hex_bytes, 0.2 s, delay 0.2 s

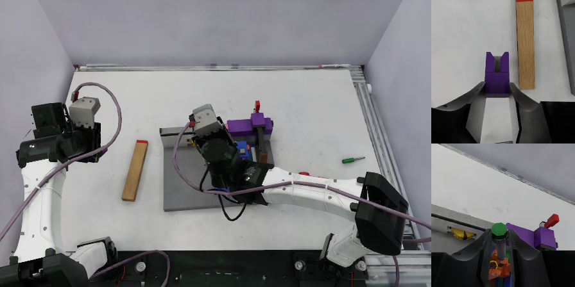R -5 695 476, -19 13 97, 92 -33 22, 20. L -332 752 434, 9 77 64, 99 1 -16, 28. Camera 954, 0 86 52, 100 0 0

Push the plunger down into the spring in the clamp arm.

7FD8497DD7BB8328AFFFF800800800800800800FFF
